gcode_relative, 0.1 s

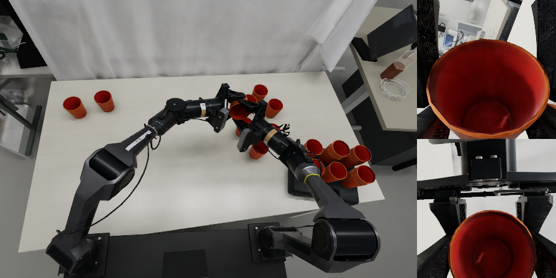R 384 -194 264, 81 54 -23, 32 -8 94, 67. L 420 -198 253, 25 -96 -16, -30 8 -95, 60. Camera -1 2 865, 43 -13 -90, -7 -99 11

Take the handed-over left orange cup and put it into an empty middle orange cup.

T1 G91 G1 X0.0 Y0.0 Z0.0 A0.0 B0.0 C0.0 S26.3
T2 G91 G1 X0.0 Y0.0 Z0.0 A0.0 B0.0 C0.0 S83.4
